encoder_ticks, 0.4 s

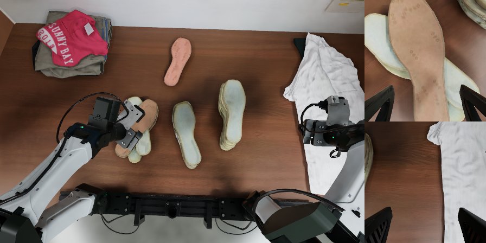R joints -46 76 64 -58 -20 -43, 243 -411 189, 46 2 -89, 2 -100 -1, 80. L joints -15 70 35 -32 7 20, 246 164 83, 34 -23 -91, -58 -81 -2, 80. Camera 43 -25 810, 31 1 -95, 4 -100 0
1527,2916,2775,1386,1821,1562,80,1880,2850,2449,1682,2125,2280,80

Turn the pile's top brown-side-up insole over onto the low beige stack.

1527,2916,2775,1386,1821,1562,80,1880,2862,2449,1682,2150,2299,80
